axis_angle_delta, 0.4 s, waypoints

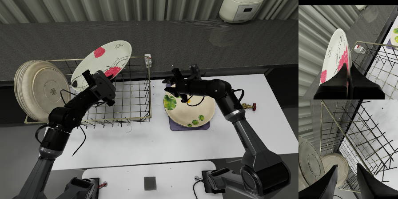R 359 -88 316, 50 63 -59, -53 -32 -79, 30. L 357 129 387, 83 -45 -32, -53 -51 -68, 3. Camera 4 5 865, 47 -3 -88, -6 -100 0

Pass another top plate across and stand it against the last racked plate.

right position: -1.4 -3.7 -6.2; rotation: -0.51 0.64 -0.58 12.2; gripper: 3.1
left position: -0.6 4.2 1.7; rotation: -0.89 0.32 0.32 17.2; gripper: 0.0
